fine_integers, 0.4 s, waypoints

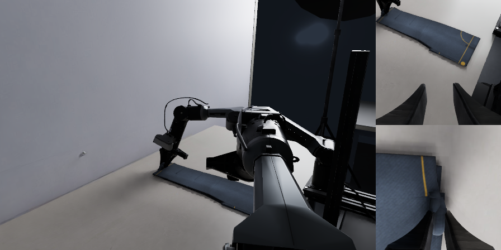R 562 -130 22, 21 31 -93, 97 3 23, 12. L 95 137 233, 38 -66 -64, -87 -50 0, 29. Camera -127 648 513, 56 -77 -30, -81 -59 0
56195,-12966,2241,-20693,-22118,-5777,1233,9505,13651,23274,21832,-12628,10165,2947

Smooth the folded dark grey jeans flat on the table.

56132,-13254,2139,-20712,-22134,-5525,0,9443,13650,23238,21835,-12688,10025,3054
